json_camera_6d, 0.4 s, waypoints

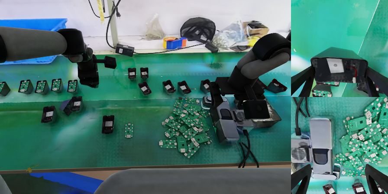R 254 28 449, 4 69 72, -100 1 5, 78. L -228 -79 620, -8 44 89, 22 88 -42, 71. Base. Camera 505, -1 -69 -72
{"right": {"position": [0.254, 0.028, 0.449], "rotation": [-0.026, 0.722, -0.691, -0.999, 0.007, 0.046], "gripper": 0.078}, "left": {"position": [-0.228, -0.079, 0.620], "rotation": [0.973, -0.159, 0.168, 0.216, 0.883, -0.416], "gripper": 0.071}, "base": [0.000, 0.000, 0.000]}

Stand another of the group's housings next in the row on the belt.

{"right": {"position": [0.254, 0.028, 0.450], "rotation": [-0.028, 0.722, -0.691, -0.999, 0.008, 0.048], "gripper": 0.078}, "left": {"position": [-0.177, -0.148, 0.690], "rotation": [0.994, -0.072, 0.080, 0.099, 0.903, -0.418], "gripper": 0.055}, "base": [0.000, 0.000, 0.000]}
